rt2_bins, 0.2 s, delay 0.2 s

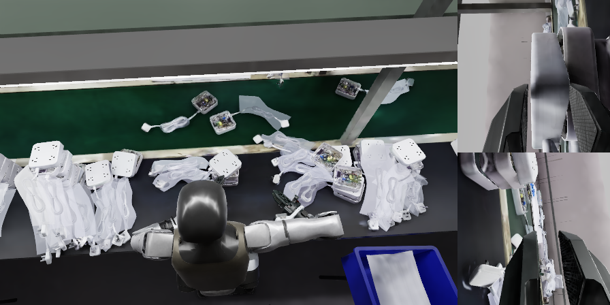R 185 -231 130, 79 60 -8, 19 -11 98, 14. L 271 -46 95, 73 -69 -1, 1 2 -100, 27. Camera -167 -48 1075, 49 -3 -87, -7 -100 -1

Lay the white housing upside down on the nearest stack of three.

0 128 128 128 128 128 128 213 128 127 127 128 128 128 231
